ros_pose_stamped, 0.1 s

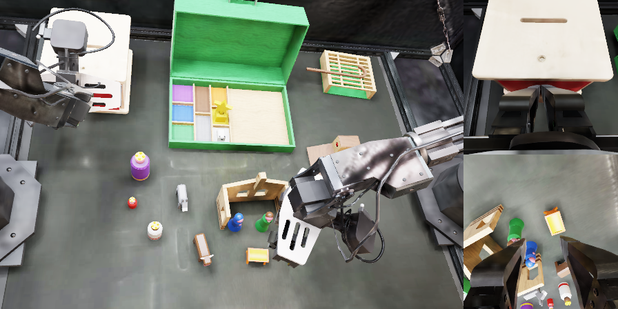R -77 -28 82, -2 4 -100, -90 42 3, 37. L 205 304 81, 69 -2 -72, -2 -100 1, 0. Camera -260 191 700, 46 -21 -86, -10 -98 19
right_pose: {position: {x: -0.0770, y: -0.0276, z: 0.0819}, orientation: {x: -0.536, y: 0.844, z: 0.020, w: 0.002}}
right_gripper: {position: 0.0374}
left_pose: {position: {x: 0.2051, y: 0.3044, z: 0.0811}, orientation: {x: 0.927, y: -0.007, z: 0.375, w: 0.007}}
left_gripper: {position: 0.0000}

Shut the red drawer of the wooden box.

right_pose: {position: {x: -0.0905, y: -0.0152, z: 0.0719}, orientation: {x: -0.619, y: 0.786, z: 0.007, w: 0.007}}
right_gripper: {position: 0.0365}
left_pose: {position: {x: 0.2280, y: 0.3005, z: 0.0850}, orientation: {x: 0.925, y: -0.010, z: 0.381, w: 0.008}}
